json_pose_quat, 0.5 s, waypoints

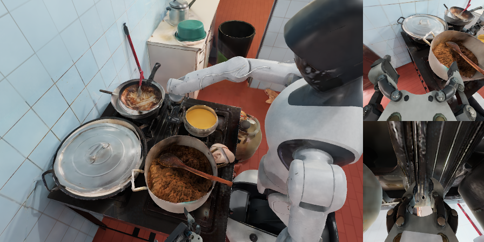R 589 -176 21, 11 1 -99, 98 16 11, 27. L 356 445 269, 88 -38 -28, -39 -92 3, 121. Camera 271 562 988, 21 -58 -79, -94 -34 0
{"right": {"position": [0.589, -0.176, 0.021], "rotation": [0.039, 0.647, 0.761, 0.037], "gripper": 0.027}, "left": {"position": [0.356, 0.445, 0.269], "rotation": [0.132, 0.787, -0.150, 0.584], "gripper": 0.121}}

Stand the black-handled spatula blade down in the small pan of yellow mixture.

{"right": {"position": [0.591, -0.177, 0.008], "rotation": [0.038, 0.644, 0.764, 0.030]}}
